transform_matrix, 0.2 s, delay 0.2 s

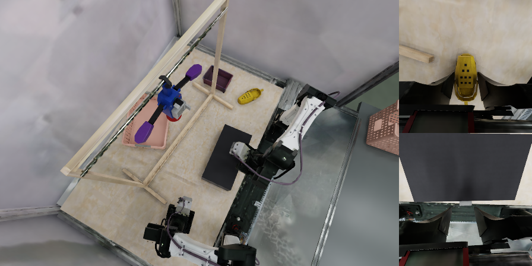R 87 -7 126, 49 4 -87, 5 -100 -1, 63. L 242 327 24, 11 -48 -87, -98 -19 -1, 61. Camera 206 209 1007, 14 -27 -95, -89 -46 0
right matrix: 0.868 0.054 0.494 0.087 0.041 -0.998 0.038 -0.007 0.495 -0.013 -0.869 0.126; gripper: 0.063
left matrix: 0.161 -0.981 0.105 0.242 -0.855 -0.192 -0.481 0.327 0.492 -0.013 -0.870 0.024; gripper: 0.061

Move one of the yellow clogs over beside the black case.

right matrix: 0.868 0.053 0.494 0.087 0.039 -0.999 0.038 -0.007 0.496 -0.014 -0.868 0.126; gripper: 0.062
left matrix: 0.168 -0.980 0.104 0.243 -0.847 -0.197 -0.494 0.321 0.505 -0.005 -0.863 0.055; gripper: 0.021
